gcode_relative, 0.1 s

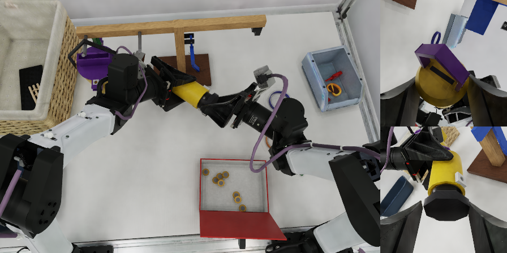R 359 -78 143, 66 75 -4, 58 -54 -61, 61. L 416 -11 134, 46 -77 -44, 36 -29 89, 58. Camera 68 -4 811, 33 -1 -94, -7 -100 -1

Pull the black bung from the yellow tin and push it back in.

T1 G91 G1 X1.6 Y1.6 Z0.5 A0.0 B0.0 C0.0 S20.5
T2 G91 G1 X-1.6 Y-1.6 Z0.6 A-0.1 B0.1 C-0.2 S16.3
